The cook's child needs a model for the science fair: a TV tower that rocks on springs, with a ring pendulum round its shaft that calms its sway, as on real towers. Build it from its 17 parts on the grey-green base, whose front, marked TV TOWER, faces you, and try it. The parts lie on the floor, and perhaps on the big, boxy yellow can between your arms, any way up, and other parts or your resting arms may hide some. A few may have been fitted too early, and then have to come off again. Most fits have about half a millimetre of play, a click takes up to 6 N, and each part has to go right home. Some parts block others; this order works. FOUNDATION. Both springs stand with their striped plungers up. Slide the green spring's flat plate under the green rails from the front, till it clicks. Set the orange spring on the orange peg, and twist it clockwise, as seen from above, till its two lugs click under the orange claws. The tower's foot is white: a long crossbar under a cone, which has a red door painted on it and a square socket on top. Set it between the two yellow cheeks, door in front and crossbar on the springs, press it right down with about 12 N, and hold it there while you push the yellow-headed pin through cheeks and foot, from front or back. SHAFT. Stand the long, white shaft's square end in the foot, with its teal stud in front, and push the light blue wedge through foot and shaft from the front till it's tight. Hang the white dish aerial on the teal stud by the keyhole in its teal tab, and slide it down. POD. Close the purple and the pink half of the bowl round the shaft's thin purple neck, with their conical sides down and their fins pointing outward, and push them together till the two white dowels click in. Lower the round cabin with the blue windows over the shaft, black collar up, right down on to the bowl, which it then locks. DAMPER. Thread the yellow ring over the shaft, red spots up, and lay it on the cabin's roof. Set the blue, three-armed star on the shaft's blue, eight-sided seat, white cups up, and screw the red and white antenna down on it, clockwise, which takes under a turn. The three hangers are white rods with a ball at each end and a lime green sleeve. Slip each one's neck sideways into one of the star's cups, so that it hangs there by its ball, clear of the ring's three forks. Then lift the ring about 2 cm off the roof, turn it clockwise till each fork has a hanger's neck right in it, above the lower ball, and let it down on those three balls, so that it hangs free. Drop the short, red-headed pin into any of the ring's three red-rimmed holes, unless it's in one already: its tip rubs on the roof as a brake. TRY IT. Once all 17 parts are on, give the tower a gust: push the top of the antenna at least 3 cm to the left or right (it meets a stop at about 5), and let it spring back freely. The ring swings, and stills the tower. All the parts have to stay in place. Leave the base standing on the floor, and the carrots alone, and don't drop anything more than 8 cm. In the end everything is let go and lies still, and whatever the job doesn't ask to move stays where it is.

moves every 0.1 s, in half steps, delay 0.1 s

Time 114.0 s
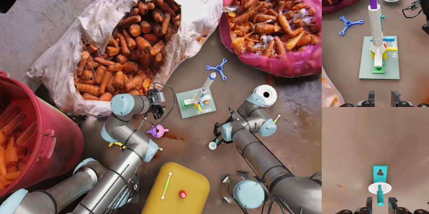C576 R573807278456571445578500438026 L504760320548585522528509404026

R480534471
R488522481
R494512488500500500474
R497506493498500500474
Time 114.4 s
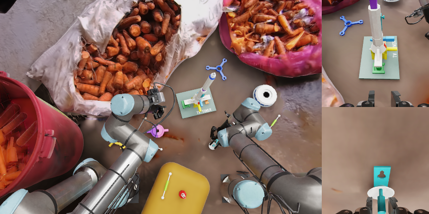C576 R571811274457571445579500439026 L504760320548585522528509404026

R499502496500500500474
R499502496
R499500496500500500485
R500500498500500500488
